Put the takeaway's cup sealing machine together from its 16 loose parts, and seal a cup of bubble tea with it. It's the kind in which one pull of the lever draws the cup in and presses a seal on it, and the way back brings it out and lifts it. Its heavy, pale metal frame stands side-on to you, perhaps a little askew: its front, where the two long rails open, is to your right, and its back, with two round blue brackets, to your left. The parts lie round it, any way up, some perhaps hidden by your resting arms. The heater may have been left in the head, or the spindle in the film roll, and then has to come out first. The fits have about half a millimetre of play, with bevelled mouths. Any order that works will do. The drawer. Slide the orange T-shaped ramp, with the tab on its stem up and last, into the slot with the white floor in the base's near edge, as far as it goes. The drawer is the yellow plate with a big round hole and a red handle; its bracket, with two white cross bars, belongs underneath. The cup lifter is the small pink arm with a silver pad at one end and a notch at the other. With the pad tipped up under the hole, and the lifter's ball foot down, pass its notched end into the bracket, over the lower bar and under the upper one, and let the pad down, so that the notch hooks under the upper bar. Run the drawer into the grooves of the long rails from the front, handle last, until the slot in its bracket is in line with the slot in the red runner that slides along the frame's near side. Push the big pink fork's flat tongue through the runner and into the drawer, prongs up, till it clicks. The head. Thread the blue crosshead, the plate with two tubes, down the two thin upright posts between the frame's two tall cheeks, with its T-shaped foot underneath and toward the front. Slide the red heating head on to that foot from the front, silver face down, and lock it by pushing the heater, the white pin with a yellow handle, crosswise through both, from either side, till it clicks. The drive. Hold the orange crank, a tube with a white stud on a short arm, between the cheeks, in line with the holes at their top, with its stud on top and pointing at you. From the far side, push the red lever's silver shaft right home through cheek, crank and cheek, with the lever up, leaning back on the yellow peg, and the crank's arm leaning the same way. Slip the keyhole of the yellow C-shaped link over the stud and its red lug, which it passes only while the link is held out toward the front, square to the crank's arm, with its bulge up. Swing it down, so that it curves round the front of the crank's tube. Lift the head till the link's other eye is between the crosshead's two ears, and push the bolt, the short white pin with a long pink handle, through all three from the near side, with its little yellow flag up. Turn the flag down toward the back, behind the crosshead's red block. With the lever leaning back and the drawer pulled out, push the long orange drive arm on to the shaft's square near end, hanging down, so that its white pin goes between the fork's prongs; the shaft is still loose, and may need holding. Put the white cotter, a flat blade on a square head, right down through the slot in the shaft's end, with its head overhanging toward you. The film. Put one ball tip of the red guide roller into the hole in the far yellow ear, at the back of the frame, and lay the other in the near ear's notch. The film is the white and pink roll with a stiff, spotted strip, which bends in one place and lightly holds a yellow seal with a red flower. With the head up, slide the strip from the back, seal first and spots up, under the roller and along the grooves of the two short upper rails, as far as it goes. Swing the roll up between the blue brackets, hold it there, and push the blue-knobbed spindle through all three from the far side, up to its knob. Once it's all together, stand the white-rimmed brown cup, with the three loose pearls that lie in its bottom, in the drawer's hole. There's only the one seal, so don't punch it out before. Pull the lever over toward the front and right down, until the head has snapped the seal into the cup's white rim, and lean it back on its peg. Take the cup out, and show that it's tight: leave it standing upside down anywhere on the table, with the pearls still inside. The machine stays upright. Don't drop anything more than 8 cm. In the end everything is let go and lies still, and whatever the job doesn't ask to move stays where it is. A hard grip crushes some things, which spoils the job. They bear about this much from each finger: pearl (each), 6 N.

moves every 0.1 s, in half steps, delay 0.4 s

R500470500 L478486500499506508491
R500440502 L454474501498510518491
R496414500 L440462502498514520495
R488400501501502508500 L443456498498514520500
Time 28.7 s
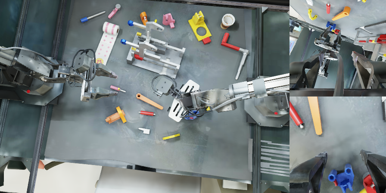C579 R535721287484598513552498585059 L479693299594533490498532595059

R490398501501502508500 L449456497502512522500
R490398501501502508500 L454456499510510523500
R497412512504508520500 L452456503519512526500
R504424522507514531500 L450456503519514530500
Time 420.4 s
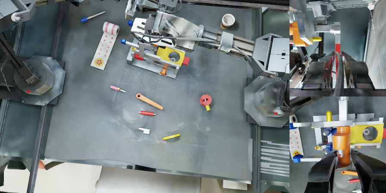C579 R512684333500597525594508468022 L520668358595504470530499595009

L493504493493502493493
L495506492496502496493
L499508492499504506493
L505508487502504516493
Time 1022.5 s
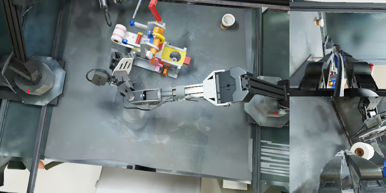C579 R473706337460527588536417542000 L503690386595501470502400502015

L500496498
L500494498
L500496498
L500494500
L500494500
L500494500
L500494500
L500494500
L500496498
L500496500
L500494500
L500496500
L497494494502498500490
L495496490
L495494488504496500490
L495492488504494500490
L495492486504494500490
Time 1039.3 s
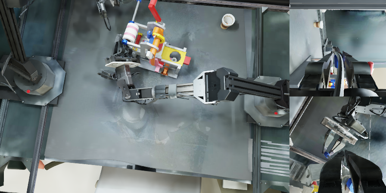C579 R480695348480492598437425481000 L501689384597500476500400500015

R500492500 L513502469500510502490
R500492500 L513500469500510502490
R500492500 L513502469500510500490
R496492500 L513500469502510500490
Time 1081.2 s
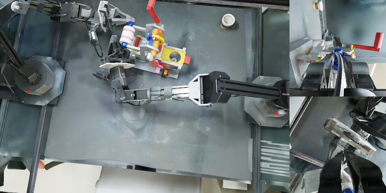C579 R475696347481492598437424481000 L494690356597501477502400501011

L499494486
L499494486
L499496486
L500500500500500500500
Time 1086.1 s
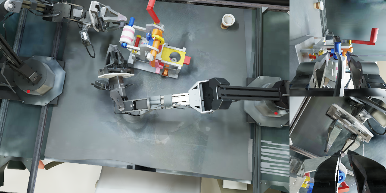C579 R475694334481492598437424481030 L485689355597502475501400496034

R522432458485506495500 L464496482526506499508
R512454463490502499500 L475498490516504500500
R519456466488504497500 L477498490518504500500
R529452469483506494500 L474498484522506500500
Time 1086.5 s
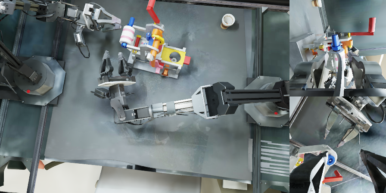C579 R477686327483495598436425485057 L481688352596505472501401484046

R539436468479508494500 L468498483526508499500
R525456471486504497500 L477498492516504500500
R532462479485504495500 L479500490516504500500
R545464483481506492500 L477500486522506500500
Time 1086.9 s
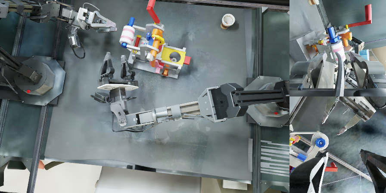C579 R481677322486504599434426494057 L477687349594509468499404471047

R557452484477508492500 L472498485526508499500
R539466486483504496500 L481500492516504500500
R544476494483504496500 L481500494516504500500
R556480500481506492500 L479500490522506500500
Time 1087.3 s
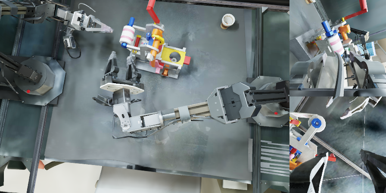C579 R487668318491514599431427504057 L473686345593513465497409458047

R571474507477508490500 L477500488526508499500
R549484505483506494500 L483502494516504500500
R549494511485506493500 L483502494514504501500
R558502520483508492500 L481500492520506500500
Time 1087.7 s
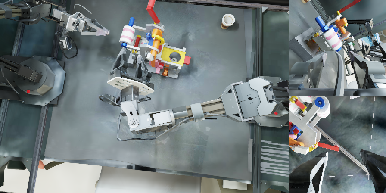C579 R496661318495526597430430515057 L470685343591517463494416446047

R573498531479510490500 L479500490526508499500
R551500525485508491500 L483502494516506500500
R551506529485506491500 L485502493516506500500
R560514532483506492500 L485502491520506500500
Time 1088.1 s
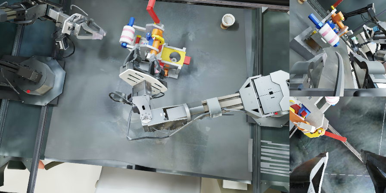C579 R506657318499536593429434525057 L467684340590521461490424436047

R572514537481508490500 L481500490524508500500
R547514529487506491500 L486502497516504500500
R545522530487506491500 L488504497516506500500
R552528533483506492500 L485502495520508500500
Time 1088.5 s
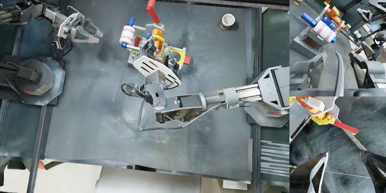C579 R517655323504545589428439534057 L464684337587526459486433427047

R566528542481508490500 L483500492524510500500
R543522532487506491500 L488502497516506500500
R543528530487504491500 L490502499516506500500
R550536533485504489500 L488502497520508500500
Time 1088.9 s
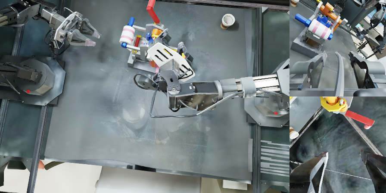C579 R527656328509553584428444542057 L462683335585531458481443420047

R563538542481506490500 L485498495524510500500
R544532534487506491500 L490500501516506500500
R541534532487506491500 L492500501516506500500
R548544535483506490500 L490498501522508500500
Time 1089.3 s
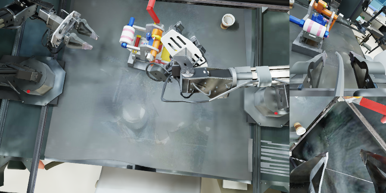C579 R537657334513560579429450549057 L460683333583536457476454415047

R557546543481506490500 L488498499526510499500
R539538532487506491500 L494498503518508500500
R539542530487504491500 L494498503518508500500
R546548534483504490500 L494496501522512500500
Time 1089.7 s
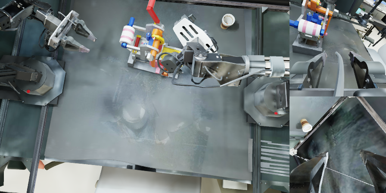C579 R546660340517566573429456555057 L458683330581541457471464411047

R557552545479506490500 L492494499526514499500
R540544534485506491500 L496496502518510500500
R537546530485506491500 L496496500518510500500
R541554532483504490500 L494496501522512500500
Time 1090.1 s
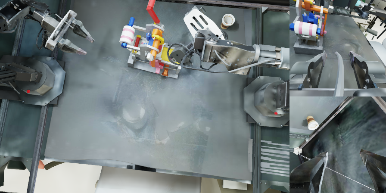C579 R555664346520571567430462561057 L456683329578546458466476409047

R555562543479508488500 L492494499526516499500
R537548530485506491500 L496496502518510500500
R537552528483506492500 L496494502518512500500
R539560530479504490500 L496494502522514500500
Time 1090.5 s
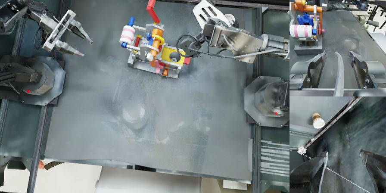C579 R563669352524576561431469566057 L454682327575551458459487410047

R552570539477508488500 L494494501524516500500
R537556528483508492500 L498496502518512498500
R533564525481506490500 L498494502518512498500
R535576527477504488500 L496494502520514500500
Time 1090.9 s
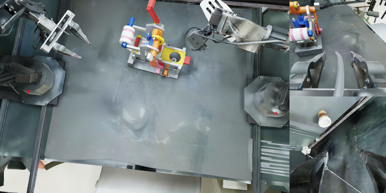C579 R571674358528580553433477570057 L452682325572556459452497413047

R543584532475508486500 L496492502522516500500
R535568525479508490500 L498496504516514500500
R524564516483504492500 L501496506514512501500
R517566510483502492500 L501494506514510499500
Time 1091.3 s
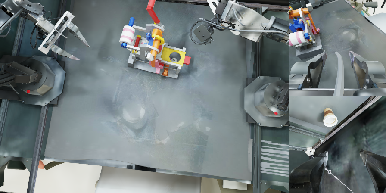C579 R578680363532583546435484574057 L451681323568560459444507417047

R517566510485502491500 L501494506514510499500
R517560508485504491500 L501496508510508499500
R513554507487502493500 L503494508510506499500
R511550505487502493500 L503494510508506499500
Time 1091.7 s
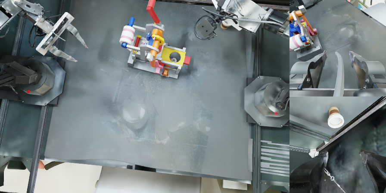C579 R583687367535585538437491577057 L450681322565564459438514423047

R510546503489502493500 L503496510508506499500
R508546501487502493500 L503496510506504499500
R510546501487502493500 L503496510506504499500
R510544503489502493500 L503496510506504501500
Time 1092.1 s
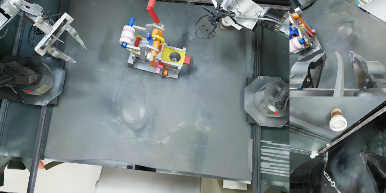C579 R585691369537586535438494579057 L449681321564566460435518426047

R508540501489500495500 L505496510506504499500
R508538499491500495500 L505496510
R506534497491500495500 L505496512
R504532498491500495500 L505496514
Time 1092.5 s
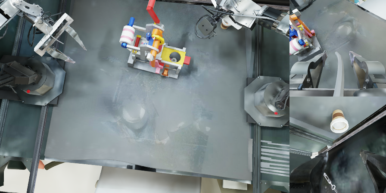C579 R586694370538586533439496579057 L449681321563567460433520428047

R506530497491502495500 L505496514
R506530497491502495500 L505496514
R504530498491500495500 L505496514
R504530498491500495500 L505496514
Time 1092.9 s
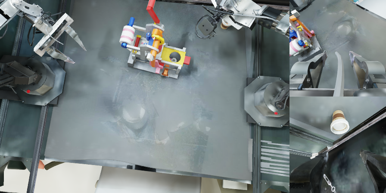C579 R586695370538587533439497579057 L449680320562567460432521429047

R504530498491500495500 L505496514
R504530498491500495500 L505496514
R504530498491500495500 L505498512
R504530498491500495500 L503500508
R504530498493502495500 L502502504
R504530498493502495500
R504522498493500495500
R504518498496500496500
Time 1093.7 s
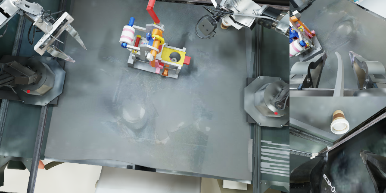C579 R586695370538587533439497579057 L449680321562567460432522430047

R502518498
R504518498496500496500
R502518500496500496500
R504518500496500496500
